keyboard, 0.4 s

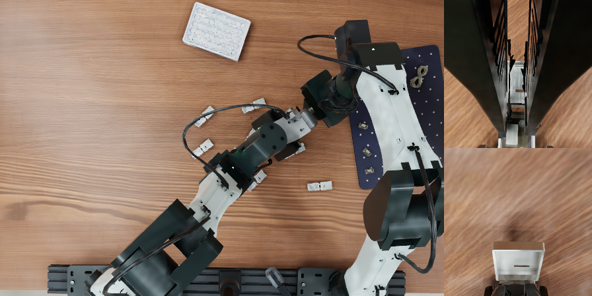R 180 868 80, -34 90 -26, 58 -1 -82, 10. L 157 880 63, 67 57 47, 58 -1 -81, 15. Camera 894, -1 100 0, 100 1 0

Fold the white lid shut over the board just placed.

R> z15 L> d2 r1 l1 x9
